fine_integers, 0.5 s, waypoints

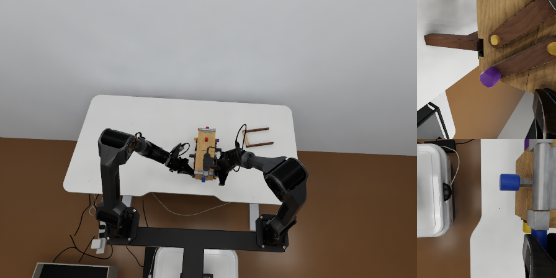R 222 -71 176, 1 27 -96, 100 -2 0, 13. L 234 42 146, -21 -82 -54, 0 -55 84, 0. Camera -146 -27 1200, 47 0 -89, 5 -100 2
22202,-7127,17628,-21025,-20572,-2870,1305,23398,4207,14624,21402,-1249,-2205,0

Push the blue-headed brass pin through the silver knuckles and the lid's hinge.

22300,-6837,17709,-21021,-20576,-2892,2446,23445,4398,14564,21441,-1268,-2188,0
